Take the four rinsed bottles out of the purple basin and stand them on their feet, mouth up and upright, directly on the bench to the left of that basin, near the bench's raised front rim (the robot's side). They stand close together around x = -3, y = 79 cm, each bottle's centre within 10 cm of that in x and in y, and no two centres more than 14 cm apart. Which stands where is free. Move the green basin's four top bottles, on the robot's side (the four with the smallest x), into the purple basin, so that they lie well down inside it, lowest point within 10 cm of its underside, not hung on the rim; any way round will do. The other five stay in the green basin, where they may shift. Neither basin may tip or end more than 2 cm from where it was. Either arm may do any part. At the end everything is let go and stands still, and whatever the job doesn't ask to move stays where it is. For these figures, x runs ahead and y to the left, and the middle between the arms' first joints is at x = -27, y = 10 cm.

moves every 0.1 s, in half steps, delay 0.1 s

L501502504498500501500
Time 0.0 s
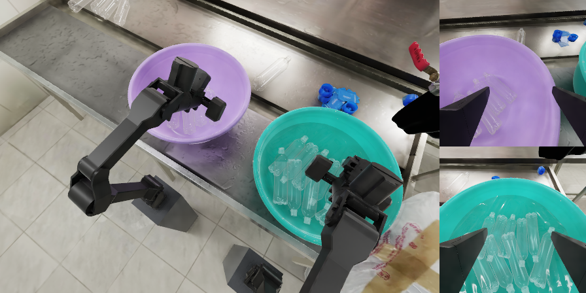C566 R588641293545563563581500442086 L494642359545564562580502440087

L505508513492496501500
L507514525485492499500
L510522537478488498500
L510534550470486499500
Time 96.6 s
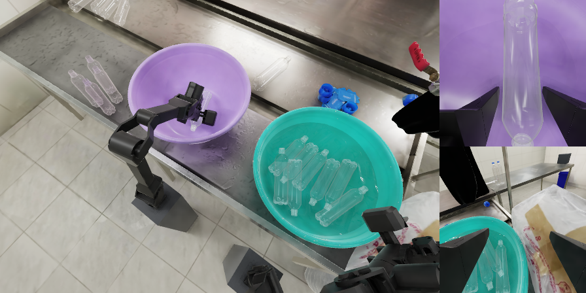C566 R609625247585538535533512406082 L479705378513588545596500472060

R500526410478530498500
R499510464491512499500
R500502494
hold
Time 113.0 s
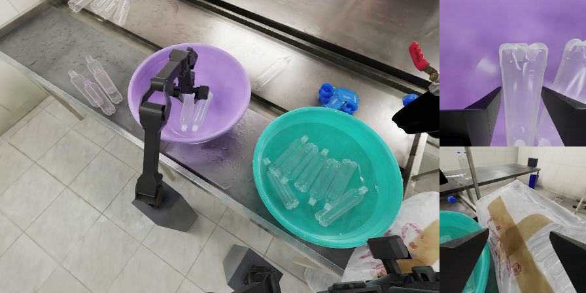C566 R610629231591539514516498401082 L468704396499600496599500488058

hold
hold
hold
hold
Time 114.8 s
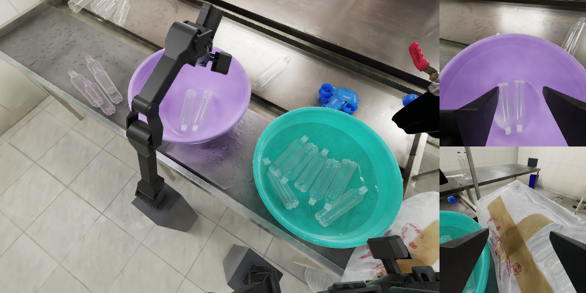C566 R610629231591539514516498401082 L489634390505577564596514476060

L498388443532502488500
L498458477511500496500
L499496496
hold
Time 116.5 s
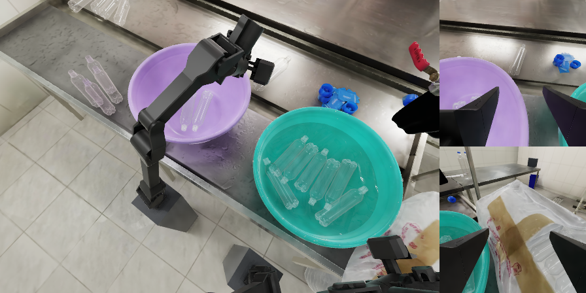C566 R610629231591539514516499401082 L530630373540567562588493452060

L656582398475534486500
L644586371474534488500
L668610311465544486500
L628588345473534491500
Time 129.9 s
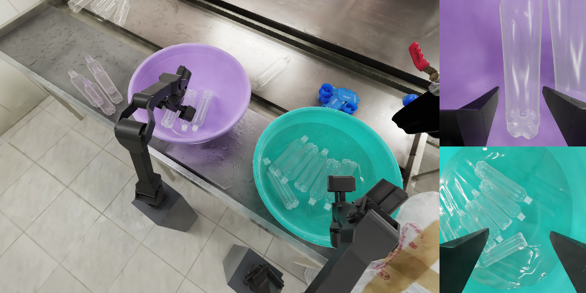C566 R587663274521593531497532405082 L449701378469594516590534471060

R471550547487538550500
R468552544482540549500
R465552543477542547500
R462554540475542546500
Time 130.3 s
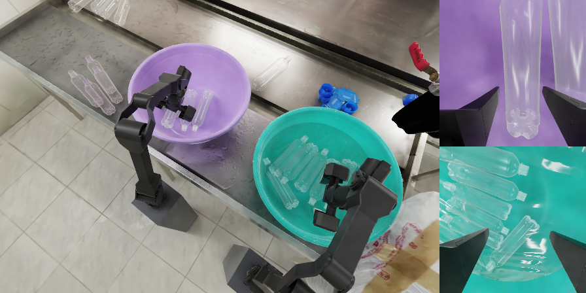C566 R580674284496598518464516408082 L449701378469594516590534471060

R465550537472542540500
R463546531470540535500
R466542528468536529500
R468538523471532524500
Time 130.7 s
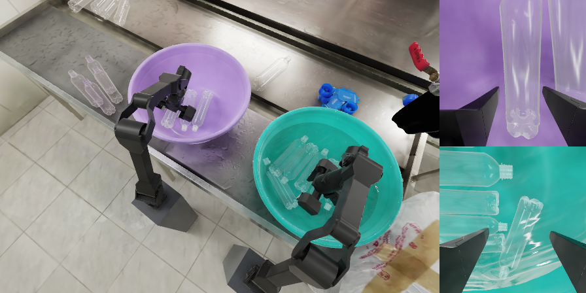C566 R573684291473596503439486422082 L449701378469594516590534471060

R474532516475526518500
R478522510479520512500
R488512507488512507500
R494504502495504504500
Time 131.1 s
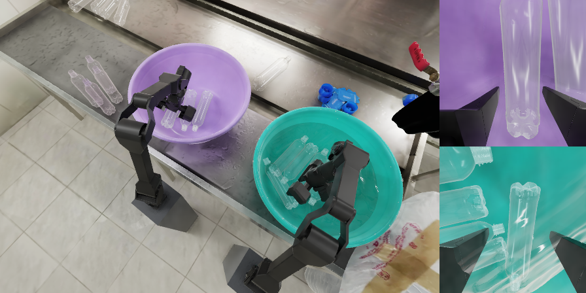C566 R568689294463592493430467437082 L449701378469594516590534471060

hold
hold
hold
hold
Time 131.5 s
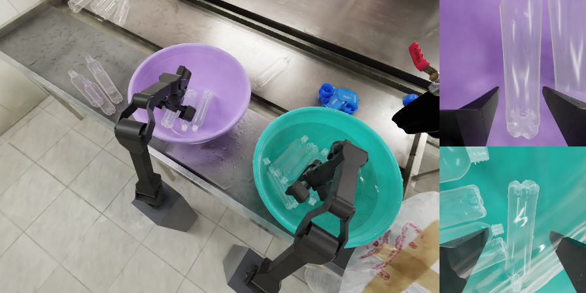C566 R568690294461592492430465438082 L449701378469594516590534471060

R493508498503502497495
R487514494505504496495
R485516493503504497492
R490510495502504499493
R492510496502502499492
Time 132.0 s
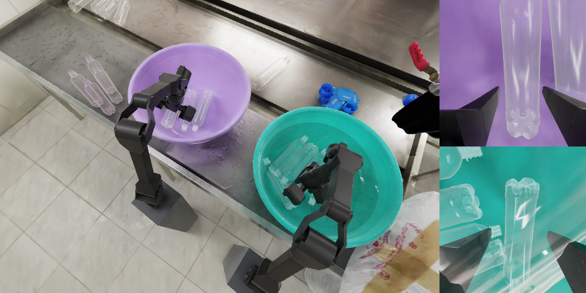C566 R566692293463593495428468438069 L449701378469594516590534471060

R495514498
R496516500
R494512500
R496510500
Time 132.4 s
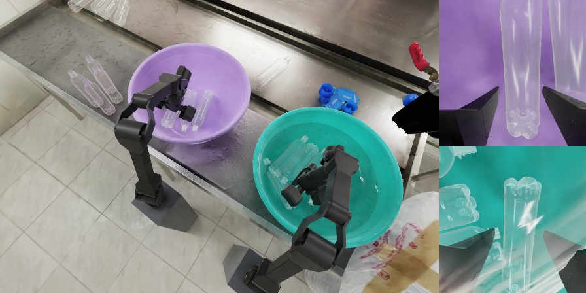C566 R565695293463593496428469438066 L449701378469594516590534471060

R496510500
R496510500
R496510500
R497508499
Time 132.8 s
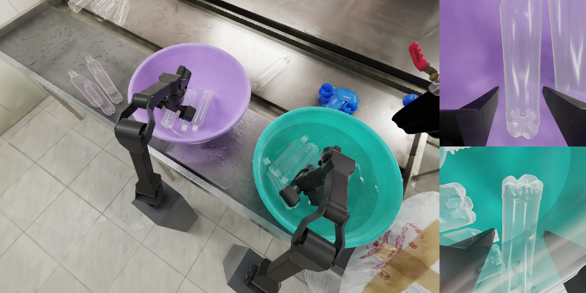C566 R564697293463593496428469438066 L449701378469594516590534471060

R497508499
R497508499
R496508500
R496508500
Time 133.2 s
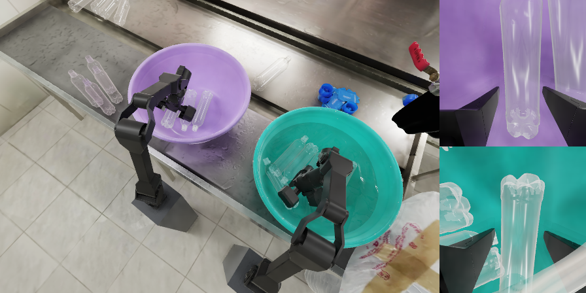C566 R563698293463593496428469438066 L449701378469594516590534471060

R496508500
R497508499
R497508499
R497506499
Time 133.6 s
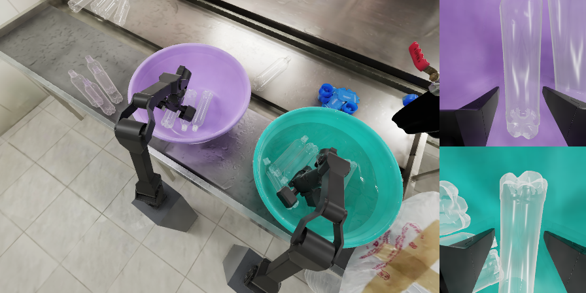C566 R562700292463593496428469438066 L449701378469594516590534471060

R497504499500500500495
R500500500500500500495
R500498500500500500492
R500498500500500500492
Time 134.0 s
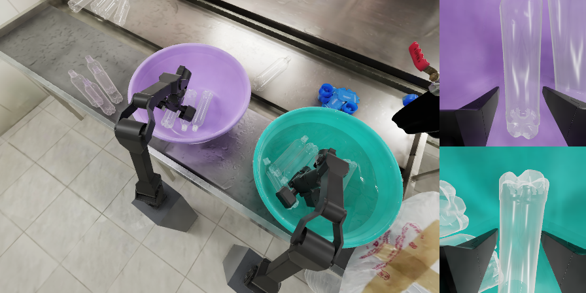C566 R562701292463593496428469438058 L449701378469594516590534471060

R500500500500500500492
R500500500500500500492
R500500500500500500495
R500500500500500500495
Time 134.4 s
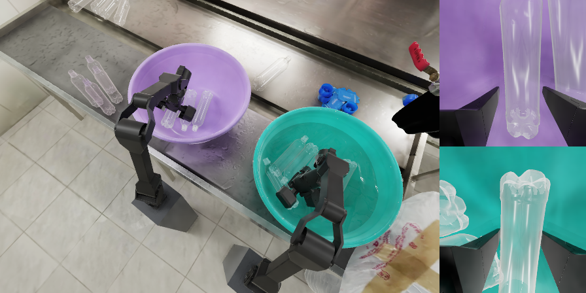C566 R562701292463593496428469438050 L449701378469594516590534471060

R500500500500500500492
R500500500500500500495
R500500500500500500495
R500500500500500500495
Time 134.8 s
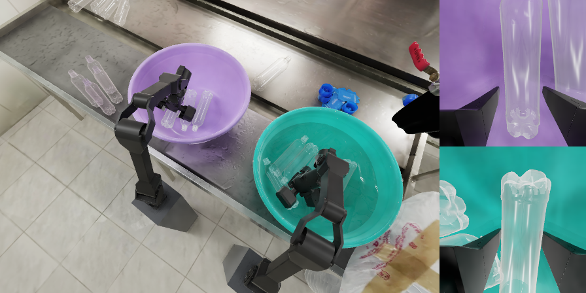C566 R562701292463593496428469438048 L449701378469594516590534471060

R508484505507498495506
R525444514523496481500
R545392522544496464500
R554352518557494453500
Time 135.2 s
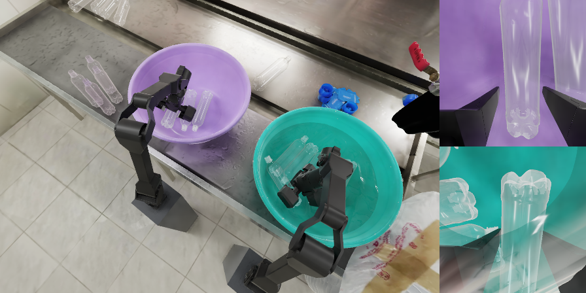C566 R565693294471595505427481435048 L449701378469594516590534471060

R549338505558496448500
R534352494549496454500
R518400491530498467500
R509458495512500487500
